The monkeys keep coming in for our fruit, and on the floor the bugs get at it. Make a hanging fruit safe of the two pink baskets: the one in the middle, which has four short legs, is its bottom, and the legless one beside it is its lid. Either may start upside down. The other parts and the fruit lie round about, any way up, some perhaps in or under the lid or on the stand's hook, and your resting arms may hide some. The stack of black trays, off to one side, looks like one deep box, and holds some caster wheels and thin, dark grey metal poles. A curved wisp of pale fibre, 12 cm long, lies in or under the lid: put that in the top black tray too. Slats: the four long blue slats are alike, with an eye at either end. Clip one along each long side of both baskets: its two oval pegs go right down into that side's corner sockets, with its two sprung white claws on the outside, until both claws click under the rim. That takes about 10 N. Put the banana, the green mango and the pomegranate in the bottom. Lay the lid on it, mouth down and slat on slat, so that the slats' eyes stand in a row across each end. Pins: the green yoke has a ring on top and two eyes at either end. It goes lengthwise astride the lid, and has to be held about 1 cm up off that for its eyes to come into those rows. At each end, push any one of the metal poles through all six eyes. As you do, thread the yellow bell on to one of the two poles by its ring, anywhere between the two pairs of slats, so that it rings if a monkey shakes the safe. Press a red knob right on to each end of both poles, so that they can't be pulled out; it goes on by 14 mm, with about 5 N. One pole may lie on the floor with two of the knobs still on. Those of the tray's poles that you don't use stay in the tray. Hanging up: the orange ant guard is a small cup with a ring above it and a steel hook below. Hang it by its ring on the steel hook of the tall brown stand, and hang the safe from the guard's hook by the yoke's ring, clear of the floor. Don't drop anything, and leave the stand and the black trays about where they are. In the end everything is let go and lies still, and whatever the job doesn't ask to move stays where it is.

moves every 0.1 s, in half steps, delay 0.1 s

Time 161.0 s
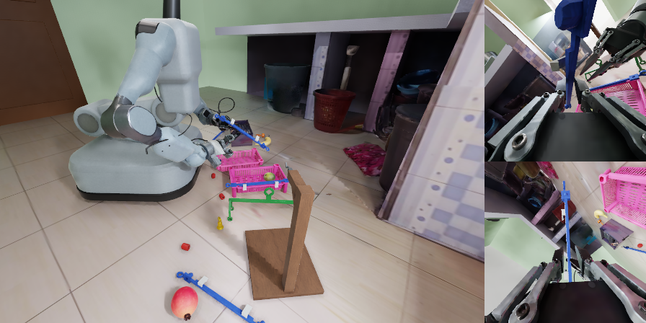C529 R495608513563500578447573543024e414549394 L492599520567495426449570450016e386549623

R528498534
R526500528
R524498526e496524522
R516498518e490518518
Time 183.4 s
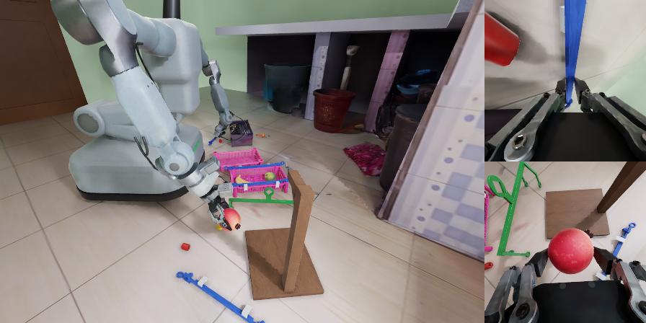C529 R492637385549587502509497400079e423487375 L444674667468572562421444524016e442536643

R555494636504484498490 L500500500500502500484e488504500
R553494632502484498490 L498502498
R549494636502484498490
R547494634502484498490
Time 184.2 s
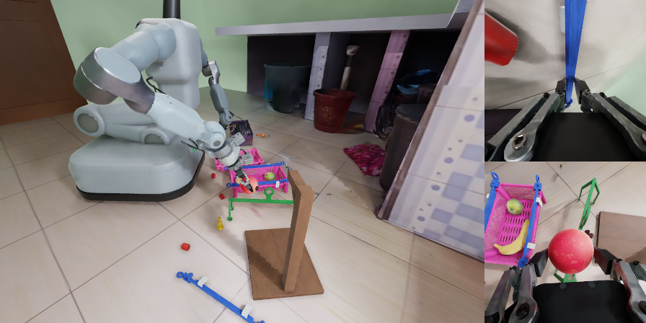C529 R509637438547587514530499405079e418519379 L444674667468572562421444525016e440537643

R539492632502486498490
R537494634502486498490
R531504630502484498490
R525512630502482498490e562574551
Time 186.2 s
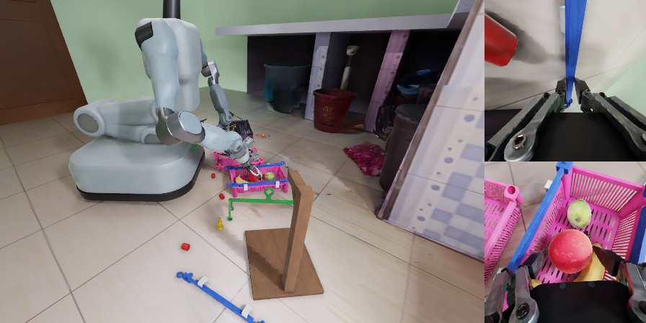C529 R519666496542586527556499417092e445559407 L444674667468572562421444525016e439537643

hold
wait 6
R486470490 L502470498
R472440480 L502438498
R464424480 L504414478500498488490
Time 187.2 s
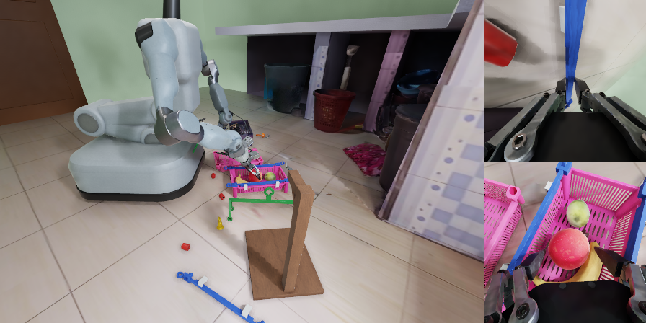C529 R518663494542587527555499417094e444557404 L443671667468572562422443525016e438534644

R464420488 L506410448498498478490
R452430478500506498460e480456456 L497410416494500474490
R442440466498514496460e472456458 L495408404494500472490
R432460467498516498460 L501418402492504472490
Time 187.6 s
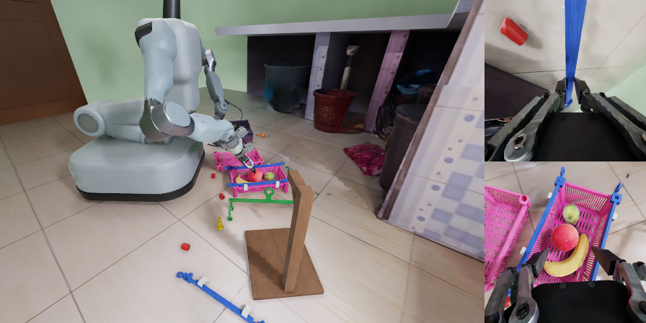C529 R512650489544586525553498415084e440549396 L444655660477575562414454523016e434520650

R434474469498518498466 L507430404492510474490
R450484478498514498478 L515442406490518474490e390496497
R466488486498508500489 L525444402488524472490e404494495
R486492494 L537456402486532476490e436492497
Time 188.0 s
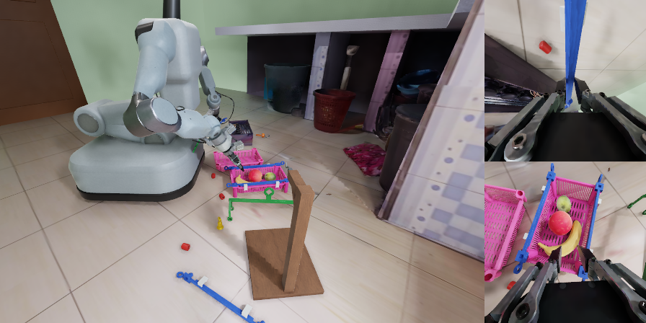C529 R499644482548586517543494410033e432544391 L446643643494581559410470531016e421516652

R496498500 L537478410484532484490
L563488423482528486490
Re512494498 L575488425478524488490
Re514492496 L599484433476518488490e494496500
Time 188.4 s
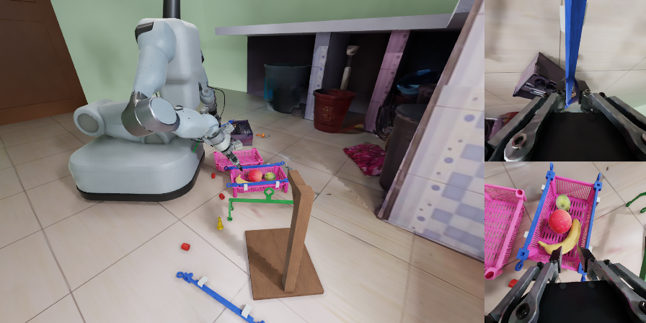C529 R498644481548586516541494409031e431544390 L457638622520587545417490556016e413515652

L611482435474514490490e490504498
L601478429474514486490
L589472419476518482490
L559470404478524478490
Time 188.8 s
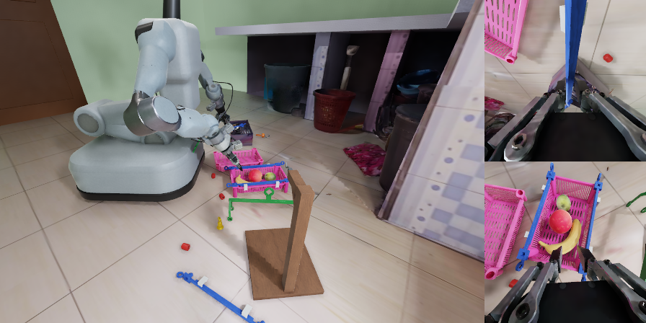C529 R498643481548586516541494409031e433543390 L476635607531592524425508566016e413515651

L545466396480528474490
L519472390480530476490e474508494
L513474392482530476490e468512490
L507480398482530478490
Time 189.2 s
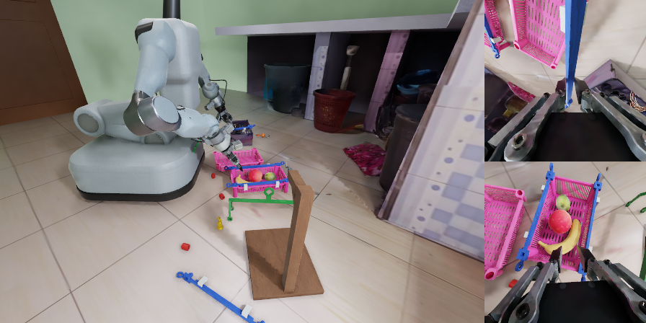C529 R498643481548586516541494409031e433543390 L485629585551586502444531577016e410516651

L509484398480530478490
Re512494498 L509502402478526480490
Re512494498 L513520406474522482490
L521544412472518484490
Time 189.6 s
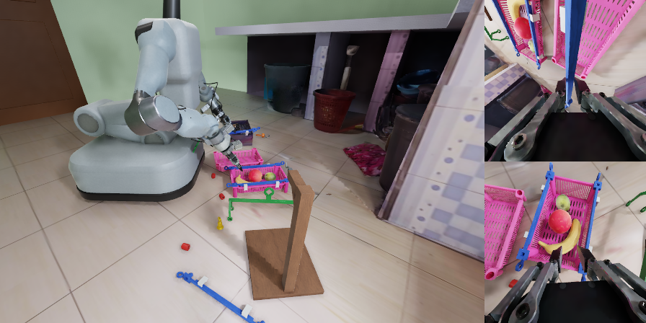C529 R498643481548586516541494409031e434543390 L487626562561575476467552579016e405522647

L525562416470516486490e466588450
L527578418466514488490
L531588422466512490490
L527588438472510492490
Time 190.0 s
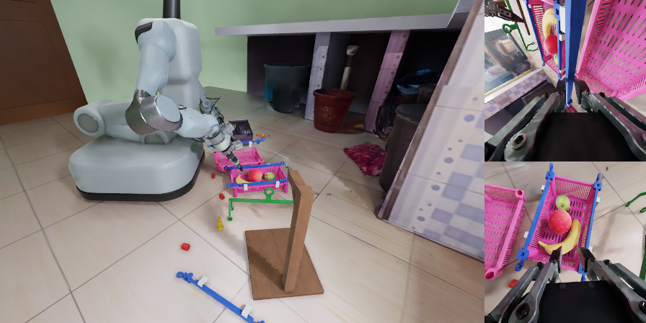C529 R498643481548586516541494409031e435543390 L492637541564559450483574565016e399540637

L524584452478508494490
L514574480490504496490
L508564500
L504544508
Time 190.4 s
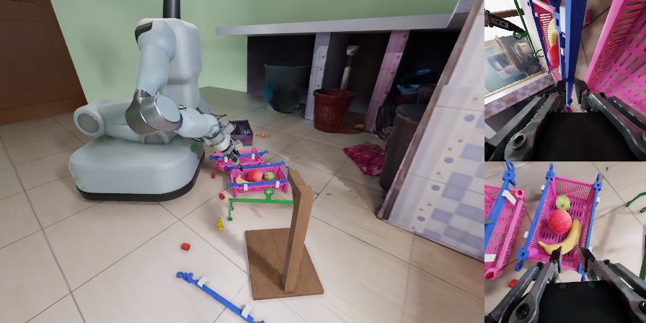C529 R498643481548586516541494409031e435543390 L495652531563548439489583554016e400555626

L506526506
L506512506
Re508494498 L504504504
Re508494498
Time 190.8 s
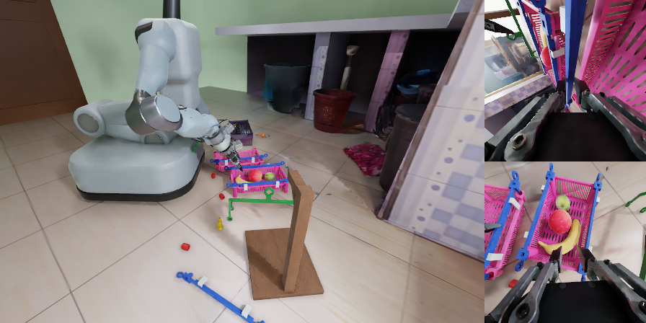C529 R498643481548586516541494409031e435543390 L495657531563549440488583555016e401557624

hold
L504498502
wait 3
R482502478502508498500 L502502502
R464506456504514494500 L500504502
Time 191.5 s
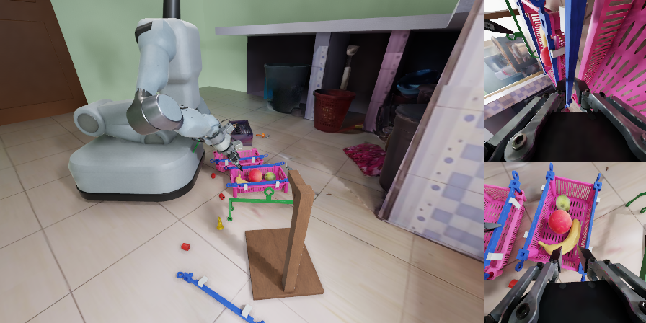C529 R498643480549586516540494409031e435541389 L496657531563549440489583555016e401557624

R433516427504520494500 L500508502
R417518411506526494500 L500510500
R415520399504528494500 L500508500
R423520397504526494500 L500508500
